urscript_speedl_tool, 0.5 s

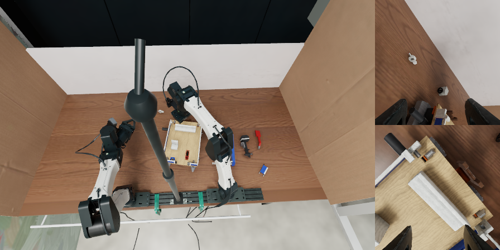R -26 791 520, -7 98 19, 74 -7 66, 46. L -288 787 479, 24 33 91, 47 -86 18, 53. Camera 1010, 0 86 52, 100 0 0

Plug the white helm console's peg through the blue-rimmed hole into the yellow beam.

speedl(in_tool([0.059, 0.091, 0.026, -0.17, 0.12, 0.67]), a=5) # right
rq_move(132) # right
speedl(in_tool([0.000, 0.000, 0.000, 0.00, 0.00, 0.00]), a=5) # left
rq_move(116) # left
